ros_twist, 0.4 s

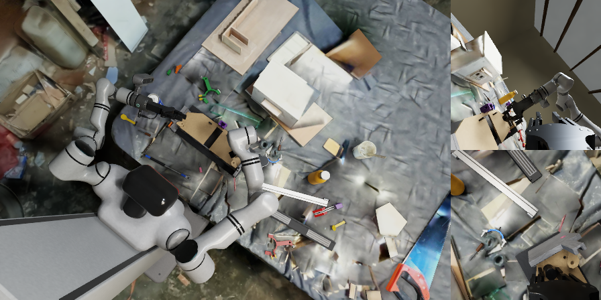R 372 -121 96, 0 0 -100, -89 46 0, 31. L 322 129 229, 28 -96 10, -52 -6 85, 29. Camera 179 -200 1321, 14 11 -98, 63 -78 0

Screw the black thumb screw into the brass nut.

right_twist: {linear: {x: 0.001, y: -0.001, z: -0.001}, angular: {x: 0.01, y: 0.00, z: 0.99}}
right_gripper: {position: 0.000}
left_twist: {linear: {x: 0.000, y: 0.000, z: 0.000}, angular: {x: 0.00, y: 0.00, z: 0.00}}
left_gripper: {position: 0.029}
